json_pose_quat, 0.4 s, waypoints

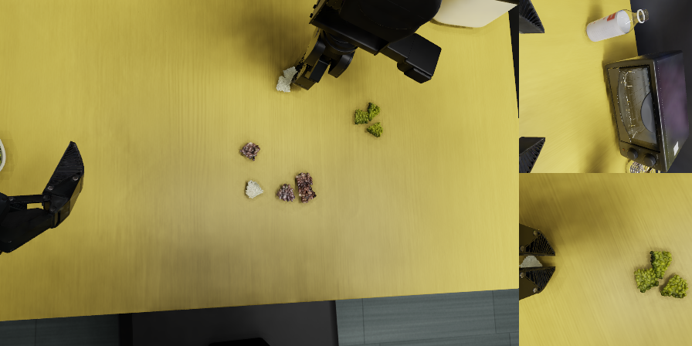R 394 -32 16, -1 1 -100, -92 39 1, 14. L 265 331 202, 78 -22 -59, -27 -96 0, 108. Camera 150 199 704, 12 -22 -97, -2 -98 22
{"right": {"position": [0.394, -0.032, 0.016], "rotation": [0.001, 0.553, -0.833, -0.004], "gripper": 0.014}, "left": {"position": [0.265, 0.331, 0.202], "rotation": [0.062, 0.883, -0.124, 0.449], "gripper": 0.108}}

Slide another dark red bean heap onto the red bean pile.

{"right": {"position": [0.395, -0.027, 0.030], "rotation": [0.001, 0.535, -0.845, -0.001], "gripper": 0.013}}
